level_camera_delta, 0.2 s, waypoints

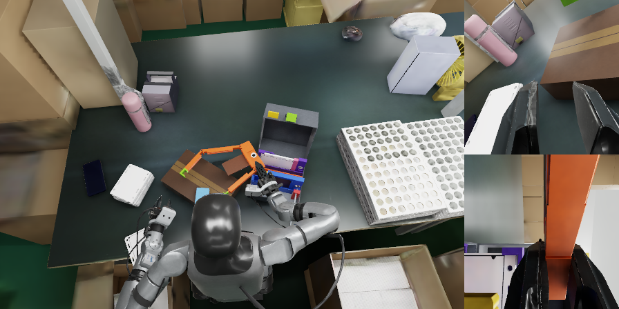R 71 951 467, -42 0 91, 0 -100 0, 14. L -268 971 336, 7 22 97, 81 56 -19, 28. Camera 1120, -2 88 47, 100 2 0

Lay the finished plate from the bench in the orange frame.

R500500500500500500486 L484497493503491504499
